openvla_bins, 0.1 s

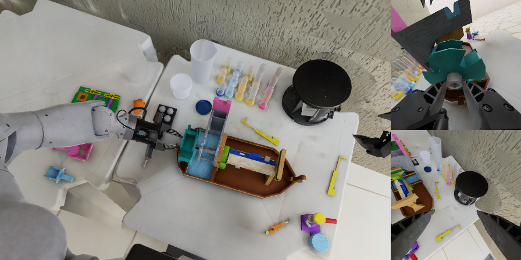R 429 -9 665, -24 -21 95, 81 -58 8, 82. L -50 37 857, 88 25 40, -26 96 -3, 28. Camera 897, 0 -39 -92

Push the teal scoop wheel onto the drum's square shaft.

128 128 128 128 128 128 255 130 129 128 128 128 128 0
